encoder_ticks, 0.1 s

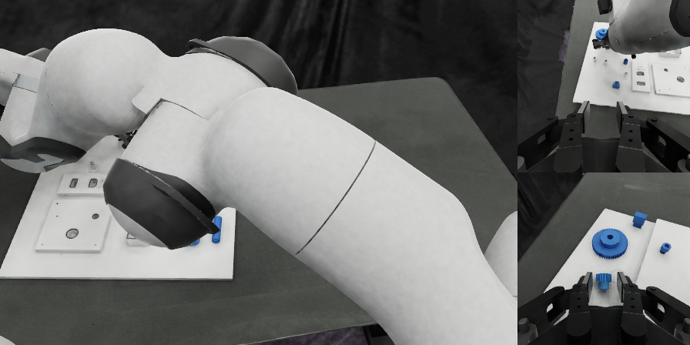R joints 51 69 -21 -56 -21 101 78, 635 68 38, 17 -70 -70, -97 -24 0, 32. L joints 20 48 3 -68 -41 90 83, 674 361 176, -7 -71 -70, -100 9 1, 33. Camera -120 -5 707, 67 -13 -73, -18 -98 1
2625,2831,1809,1408,1807,3198,2937,32,2279,2597,2086,1270,1581,3074,2997,33

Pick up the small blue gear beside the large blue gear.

2622,2826,1810,1386,1807,3224,2945,31,2279,2597,2086,1270,1581,3074,2997,33
